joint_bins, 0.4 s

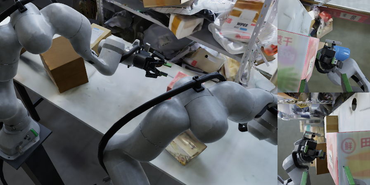R joints -31 35 -8 -106 72 77 -58, 560 -410 212, 27 96 -9, 7 -11 -99, 51. L joints -34 24 5 -117 -122 125 39, 558 -174 224, 26 -95 -18, 35 -8 93, 51. Camera -303 -552 1260, 51 32 -79, 54 -84 0

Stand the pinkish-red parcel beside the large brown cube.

131 138 127 167 100 115 121 148 137 142 134 146 172 102 121 149
